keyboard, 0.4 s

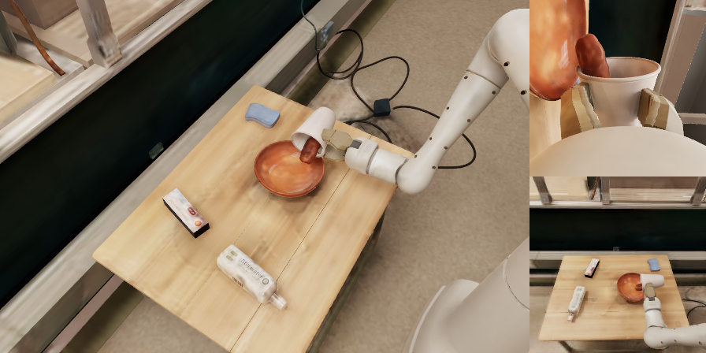R 154 904 846, -84 5 53, -11 -99 -8, 87. Camera 1045, 0 78 62, 100 0 0

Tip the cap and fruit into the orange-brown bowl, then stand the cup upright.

> a38 r3 w2 i12 l8 x40
